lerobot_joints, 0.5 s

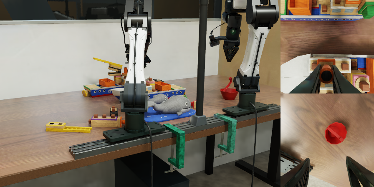R joints -26 72 70 -78 0 -70, 205 -347 212, 17 -9 -98, 69 -70 18, 54. L joints -33 121 102 -45 -15 -29, 456 18 137, 50 0 -86, 1 -100 0, 17. Camera -784 651 379, 86 -46 -24, -47 -88 0
{"right_j1.pos": -25.9, "right_j2.pos": 71.6, "right_j3.pos": 69.9, "right_j4.pos": -77.6, "right_j5.pos": 0.2, "right_j6.pos": -70.0, "right_grip.pos": 56, "left_j1.pos": -33.4, "left_j2.pos": 120.7, "left_j3.pos": 101.8, "left_j4.pos": -45.0, "left_j5.pos": -15.5, "left_j6.pos": -29.4, "left_grip.pos": 18}

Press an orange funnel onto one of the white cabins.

{"right_j1.pos": -25.9, "right_j2.pos": 71.9, "right_j3.pos": 69.9, "right_j4.pos": -77.6, "right_j5.pos": 0.4, "right_j6.pos": -70.0, "right_grip.pos": 56, "left_j1.pos": -34.2, "left_j2.pos": 120.8, "left_j3.pos": 101.0, "left_j4.pos": -44.0, "left_j5.pos": -15.8, "left_j6.pos": -30.0, "left_grip.pos": 3}
